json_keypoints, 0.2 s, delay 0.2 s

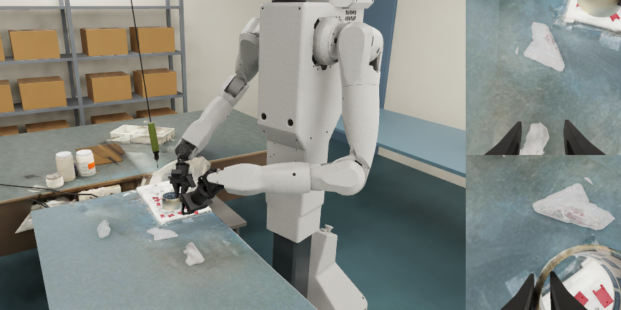R 283 -392 109, 49 40 -78, 62 -78 -1, 13. L 398 -194 171, 4 -65 -76, -100 1 -6, 35. Base. Head -55 55. Camera 1241 875 882, -67 -66 -34, -70 71 0
{"right": {"points": [224.6, -439.7, 202.2, 272.7, -378.6, 109.3, 293.5, -404.7, 108.9]}, "left": {"points": [393.5, -115.0, 261.8, 370.7, -193.2, 169.4, 425.7, -193.9, 172.9]}, "base": [0.0, 0.0, 0.000], "head": [-0.960, 0.967]}

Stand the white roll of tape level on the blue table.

{"right": {"points": [231.7, -423.1, 203.9, 274.8, -361.0, 110.2, 289.4, -374.6, 110.0]}, "left": {"points": [387.4, -158.2, 256.6, 352.3, -232.0, 164.4, 406.9, -240.2, 166.7]}, "base": [-0.1, 0.0, 0.000]}
